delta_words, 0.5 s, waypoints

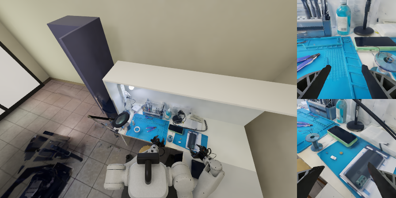R 388 1101 325, -27 58 77, 94 -2 34, 82. L 90 1168 450, 38 45 81, 91 -1 -42, 59. Camera 1251, -2 77 64, 100 3 0

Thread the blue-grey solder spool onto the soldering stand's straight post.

L right 79 near 35 tipaway 4 cw 11 tipright 1 open 1
